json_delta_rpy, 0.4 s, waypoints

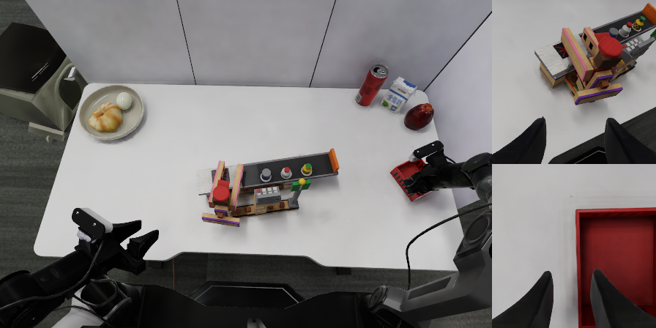R 330 -438 76, 29 15 -95, 47 -88 0, 25. L 122 212 261, 60 -48 -64, -43 -87 25, 40. Camera 2 0 859, 42 3 -91, 4 -100 -1

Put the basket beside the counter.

{"right": {"position": {"x": -5.9, "y": -9.8, "z": -4.6}, "rotation": {"roll": 0.6, "pitch": -1.0, "yaw": -0.1}, "grip": 0.24}, "left": {"position": {"x": 0.2, "y": 0.2, "z": 0.1}, "rotation": {"roll": -0.1, "pitch": 0.2, "yaw": 0.1}}}
